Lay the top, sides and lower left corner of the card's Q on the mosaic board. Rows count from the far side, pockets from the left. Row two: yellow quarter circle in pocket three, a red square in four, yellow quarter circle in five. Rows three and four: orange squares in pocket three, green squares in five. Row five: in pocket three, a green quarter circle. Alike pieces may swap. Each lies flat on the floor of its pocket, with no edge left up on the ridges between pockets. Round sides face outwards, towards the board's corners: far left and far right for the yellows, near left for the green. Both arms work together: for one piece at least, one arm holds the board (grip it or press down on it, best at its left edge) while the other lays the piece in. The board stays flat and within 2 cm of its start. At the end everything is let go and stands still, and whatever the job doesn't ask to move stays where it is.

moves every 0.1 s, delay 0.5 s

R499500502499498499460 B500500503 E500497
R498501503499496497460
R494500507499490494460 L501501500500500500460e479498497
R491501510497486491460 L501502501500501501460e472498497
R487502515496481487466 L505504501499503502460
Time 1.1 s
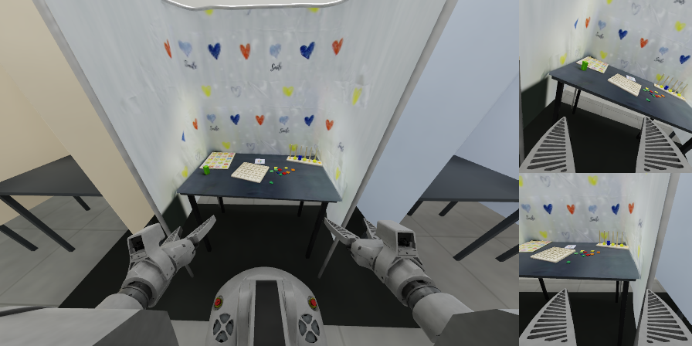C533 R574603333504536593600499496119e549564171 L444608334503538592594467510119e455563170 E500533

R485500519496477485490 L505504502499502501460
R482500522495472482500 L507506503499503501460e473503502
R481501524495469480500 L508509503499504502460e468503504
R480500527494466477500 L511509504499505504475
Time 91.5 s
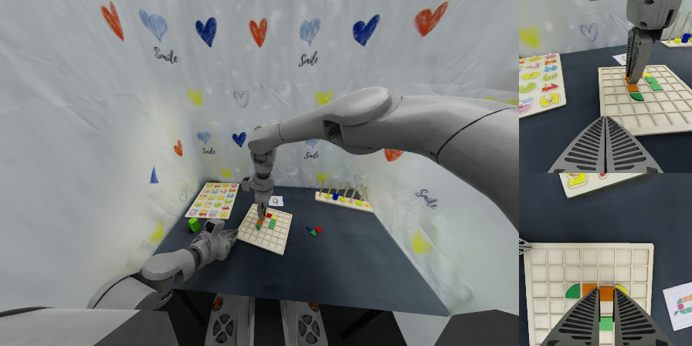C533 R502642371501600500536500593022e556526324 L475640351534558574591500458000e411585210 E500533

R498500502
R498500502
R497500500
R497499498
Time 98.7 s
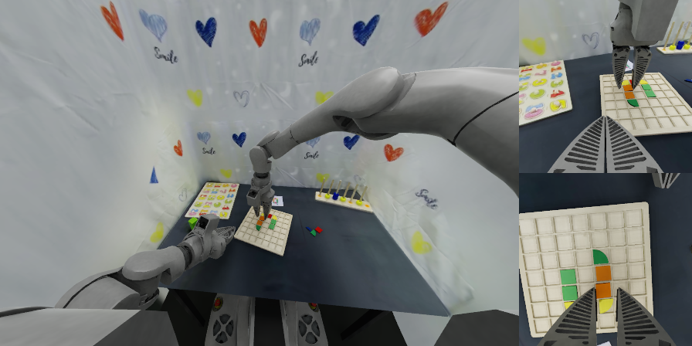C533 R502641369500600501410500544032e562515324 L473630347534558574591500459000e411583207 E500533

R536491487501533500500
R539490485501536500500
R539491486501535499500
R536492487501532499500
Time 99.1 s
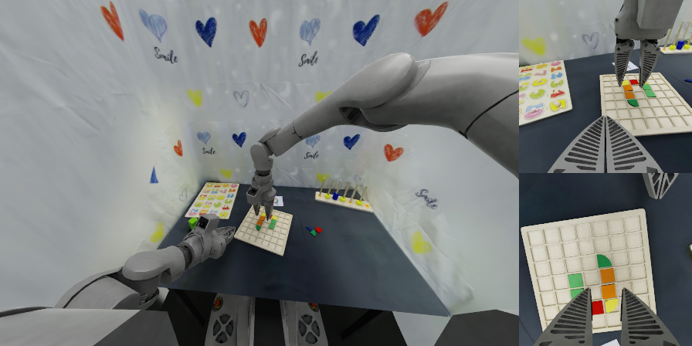C533 R504637365500600500417500556049e566510323 L473630347534558574591500459000e411583207 E500533

R525493491501522500500
R515494494500514500500
R505496498500507501500
R500497501
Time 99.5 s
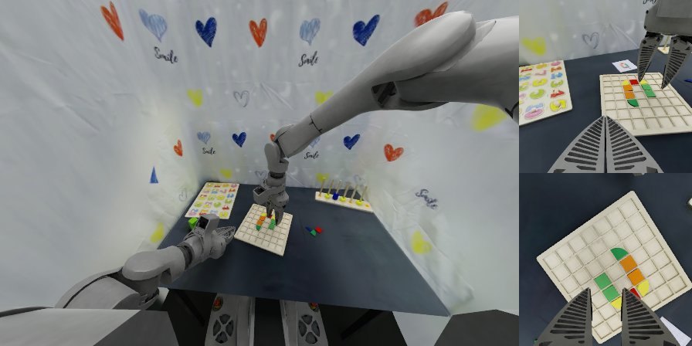C533 R518635359500600500454500589049e576502320 L473630347534558574591500459000e411583207 E500533

R498497501
R498497501
R497498501
R498498501
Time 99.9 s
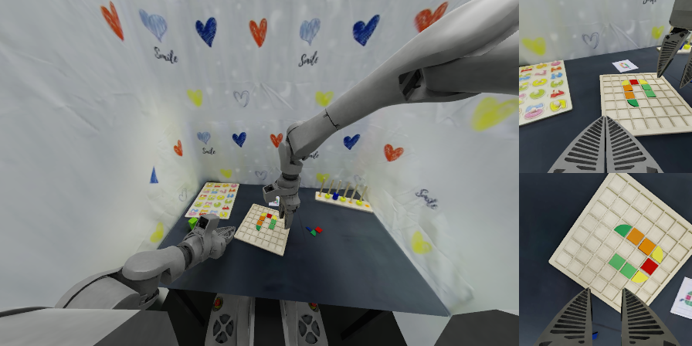C533 R526634356501600500475500597049e582499318 L473630347534558574591500459000e411583207 E500533

hold
hold
hold
hold
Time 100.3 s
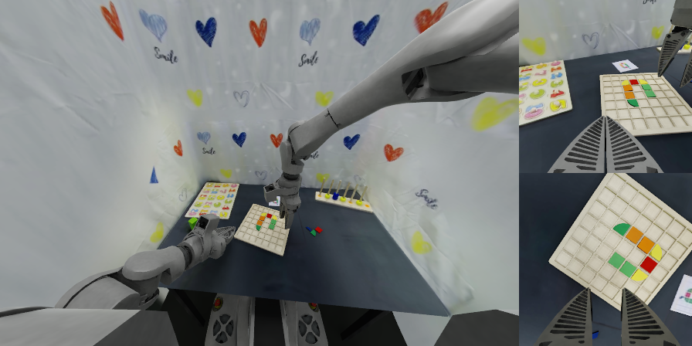C533 R526634356500600501475499597049e582499318 L473630347534558574591500459000e411583207 E500533

R495501503500496500484
R490502505500491500484
R480504509500480500493
R473506511499472500500
R468509513499467499500
R465511515499464499500
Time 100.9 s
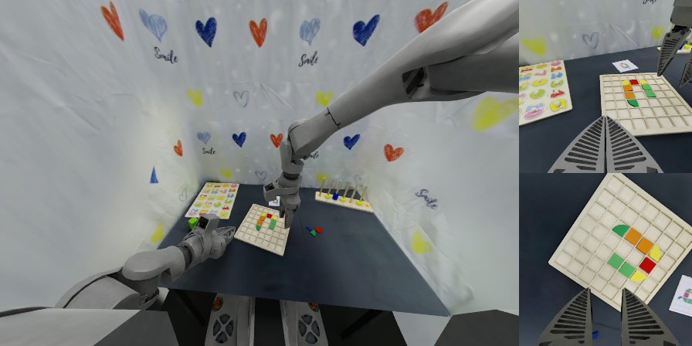C533 R525633357500600501474499597040e581499319 L473630347534558574591500459000e411583207 E500533

R467515512499465499500
R469517510498468500500
R477516505498477500500
R484514501499485500500
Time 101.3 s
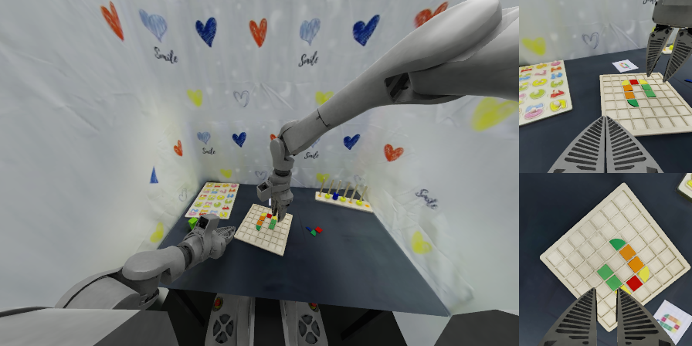C533 R515633363500600502442498581032e575502321 L473630347534558574591500459000e411583207 E500533

R493509498499492499500
R498505497499497499500
R501503497
R501503497
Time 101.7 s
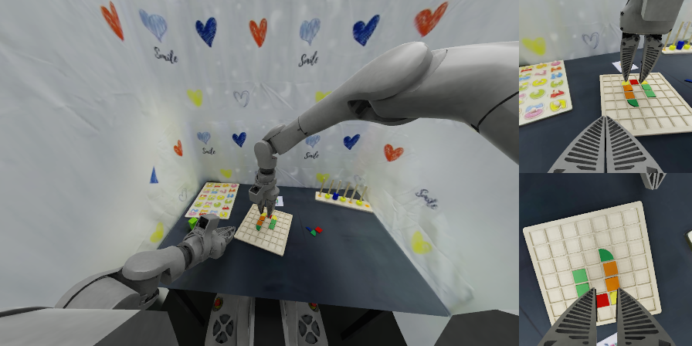C533 R504637369499600502413498550032e566510323 L473630347534558574591500459000e411583207 E500533

R501503498
R501502498
R501502498
R500502498
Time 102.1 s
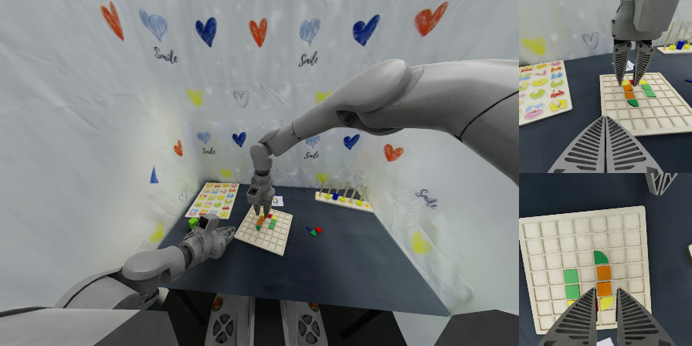C533 R502639369499600501411499545032e563514324 L473630347534558574591500459000e411583207 E500533

R500501499
hold
hold
hold
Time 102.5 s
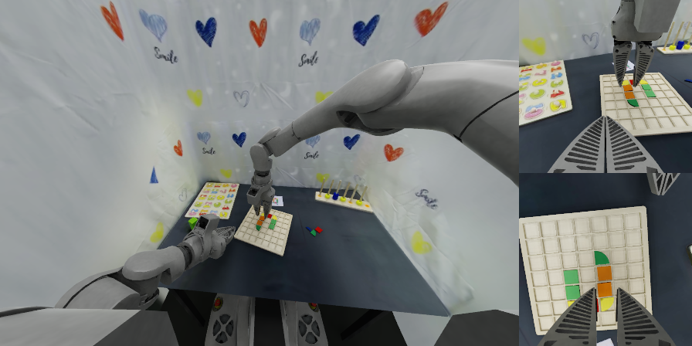C533 R502639369500600501410499544032e563514324 L473630347534558574591500459000e411583207 E500533

R501503500
R501506499
R501506500
R501505501
R500503502
R498502502
R497501502
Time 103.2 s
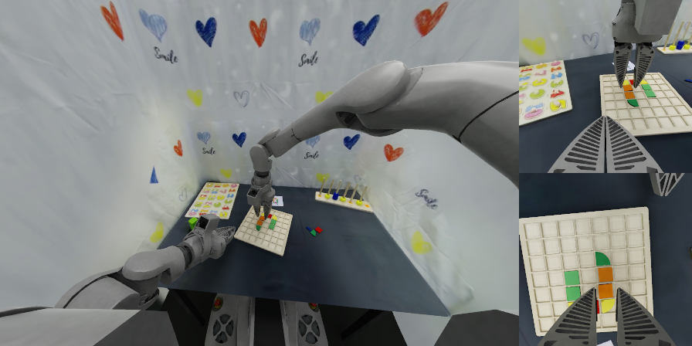C533 R502640368500600501410499544032e563515324 L473630347534558574591500459000e411583207 E500533

R497501501
R496501501
R496500501
R497495500
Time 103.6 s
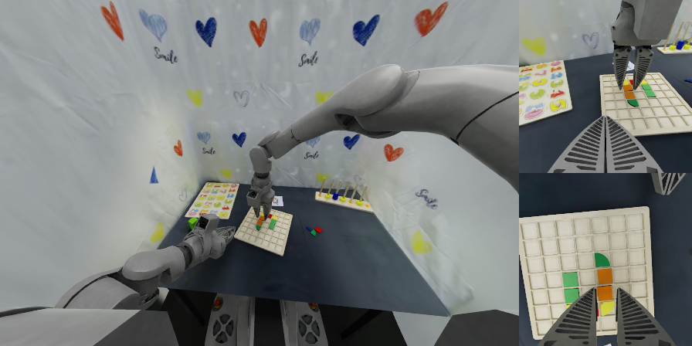C533 R501641368500600501410499544032e562516324 L473630347534558574591500459000e411583207 E500533

R498489499
R503486497500505501518
R509485496500510501518
R521488494501520500509
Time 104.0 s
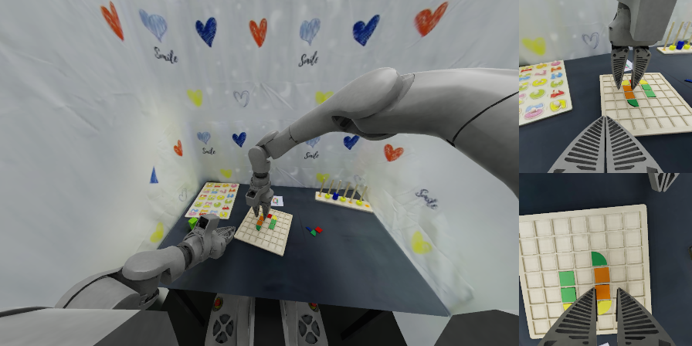C533 R500642369500600501410499544032e561516324 L473630347534558574591500459000e411583207 E500533

R530490490501528500500
R539491487501534499500
R543491486501537499500
R542492487501534499500
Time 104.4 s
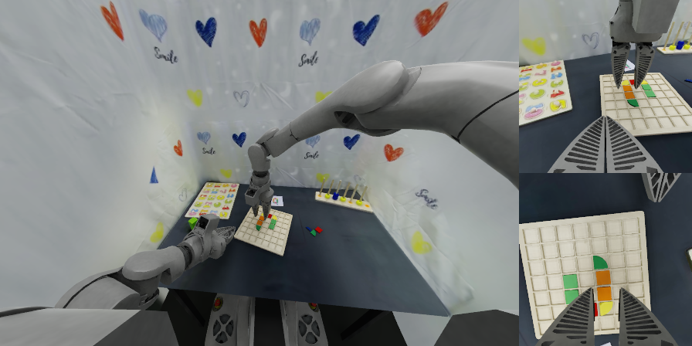C533 R501638366500600500413500549048e564512323 L473630347534558574591500459000e411583207 E500533

R540493488501532499500
R529494492501523499500
R520495496501515500500
R509496499501508500500
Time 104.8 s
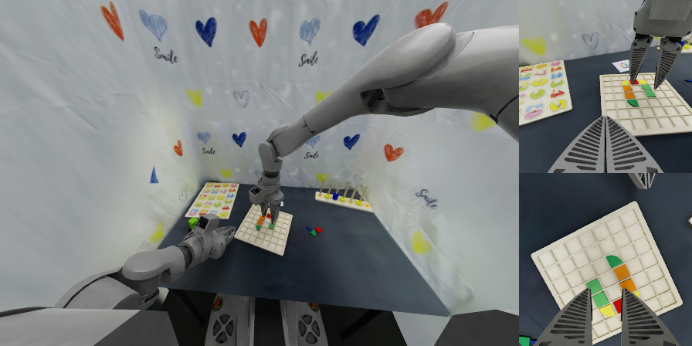C533 R513635360500600500443500582049e573504321 L473630347534558574591500459000e411583207 E500533

R504497501
R501498502
R501498502
R501498502
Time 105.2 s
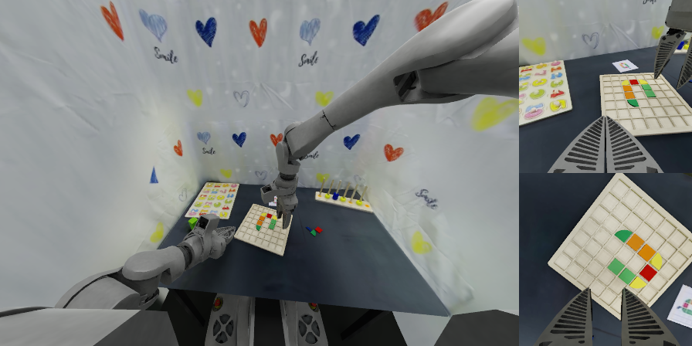C533 R524634355500600500473500596049e581500319 L473630347534558574591500459000e411583207 E500533

hold
hold
hold
hold
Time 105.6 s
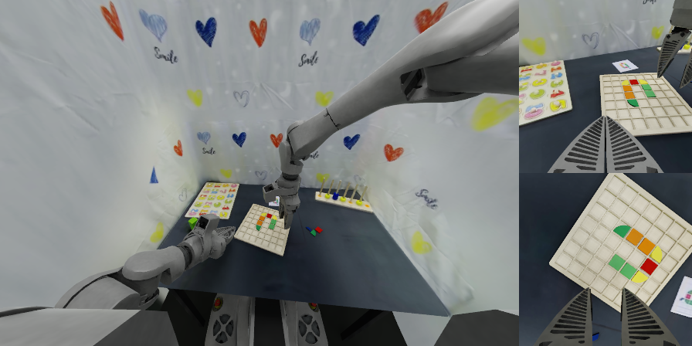C533 R525634356500600501475499597049e582499318 L473630347534558574591500459000e411583207 E500533

hold
hold
hold
hold
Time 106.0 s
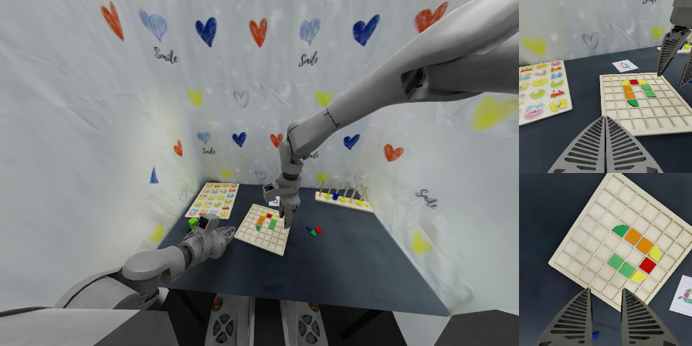C533 R525633356501600501476499597049e582499318 L473630347534558574591500459000e411583207 E500533

hold
hold
hold
hold
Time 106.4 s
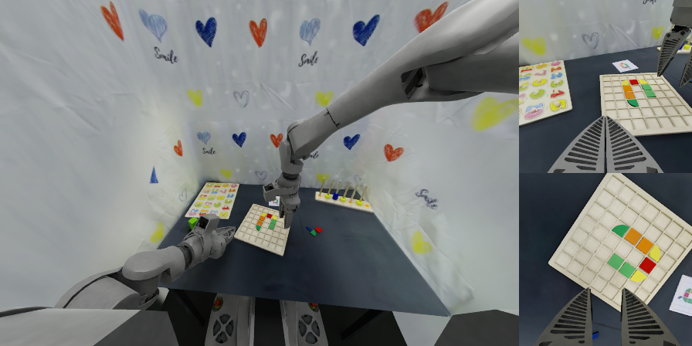C533 R525633356501600501476499597049e582499318 L473630347534558574591500459000e411583207 E500533

hold
hold
hold
hold
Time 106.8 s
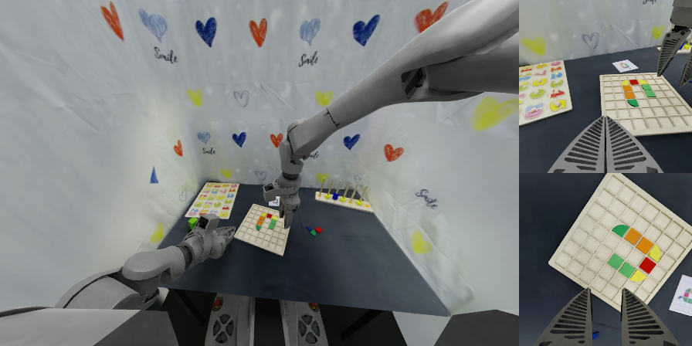C533 R525633356501600501476499597049e582499318 L473630347534558574591500459000e411583207 E500533

done
